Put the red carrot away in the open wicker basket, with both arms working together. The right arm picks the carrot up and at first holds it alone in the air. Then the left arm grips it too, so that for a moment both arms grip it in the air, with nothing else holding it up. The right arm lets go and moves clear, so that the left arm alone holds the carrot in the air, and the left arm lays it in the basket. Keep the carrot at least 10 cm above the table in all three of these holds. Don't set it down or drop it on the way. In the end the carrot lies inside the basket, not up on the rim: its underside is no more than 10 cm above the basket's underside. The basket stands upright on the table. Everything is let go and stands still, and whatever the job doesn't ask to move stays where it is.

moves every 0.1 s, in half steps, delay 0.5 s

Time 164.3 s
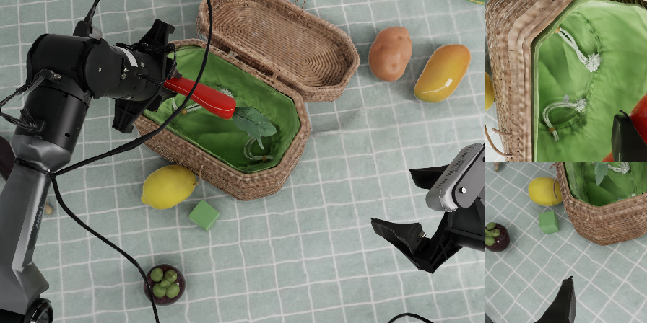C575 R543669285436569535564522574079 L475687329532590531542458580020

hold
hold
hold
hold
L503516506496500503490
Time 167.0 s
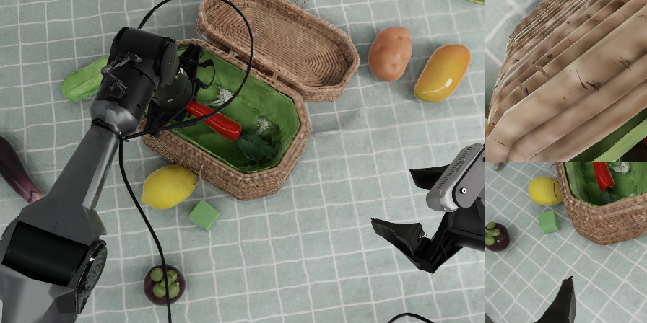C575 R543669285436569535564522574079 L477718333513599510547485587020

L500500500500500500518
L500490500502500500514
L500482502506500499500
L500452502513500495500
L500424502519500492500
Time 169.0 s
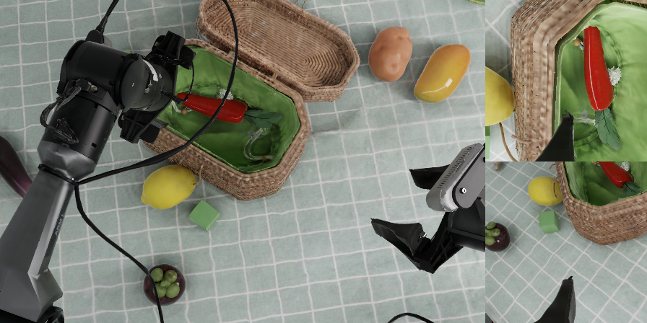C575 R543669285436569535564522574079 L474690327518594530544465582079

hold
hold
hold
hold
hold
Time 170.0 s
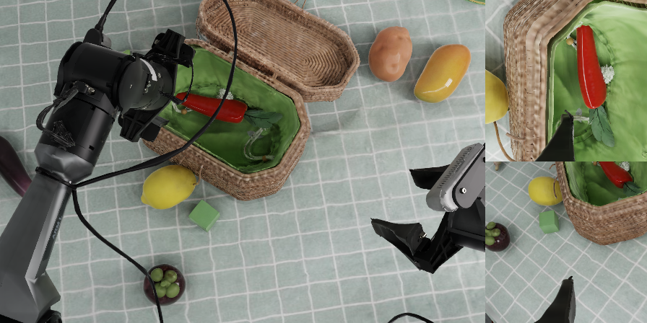C575 R543669285436569535564522574079 L475688327519593532544462581079

hold
hold
hold
hold
hold
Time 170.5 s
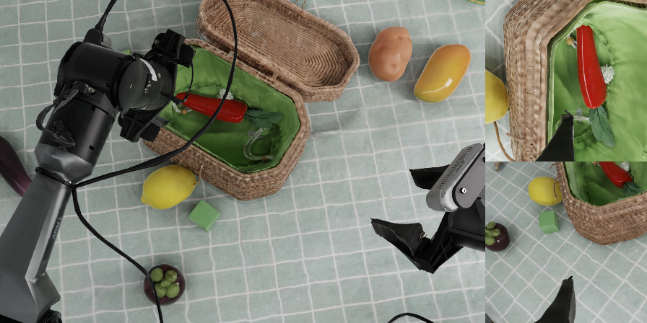C575 R543669285436569535564522574079 L475688327519593532544462581079

done
